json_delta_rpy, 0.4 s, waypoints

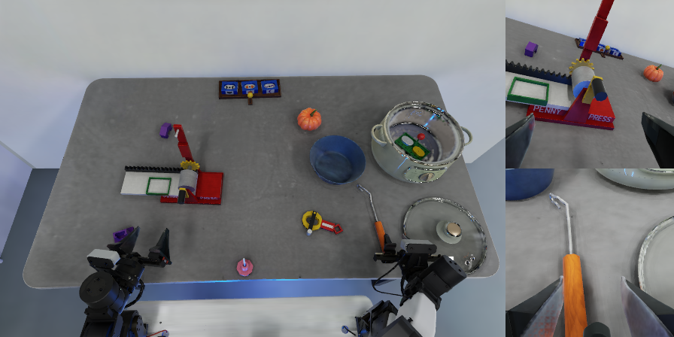R 224 -406 52, 84 -2 -55, -5 -100 -4, 45. L 223 247 163, 93 -29 -23, -19 -91 37, 88. Camera -2 3 914, 47 -1 -88, -3 -100 0

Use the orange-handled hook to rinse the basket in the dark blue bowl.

{"right": {"position": {"x": 3.8, "y": 11.3, "z": 0.0}, "rotation": {"roll": -2.1, "pitch": -2.5, "yaw": 5.7}, "grip": 0.50}, "left": {"position": {"x": 0.0, "y": 0.0, "z": 0.1}}}
